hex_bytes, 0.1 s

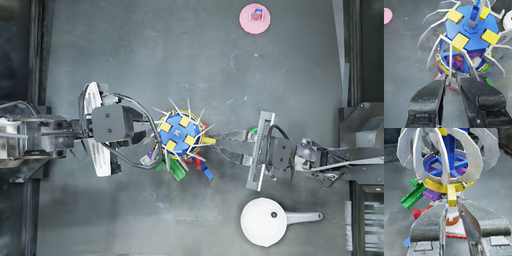R 46 551 4, -95 25 19, 20 -1 98, 10. L -84 505 33, 72 68 12, 17 0 -99, 9. Camera 721, 0 100 6, 100 0 0

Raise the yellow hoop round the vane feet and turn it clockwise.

7F87F57FE7C9806802FFF800800800800800800DD0
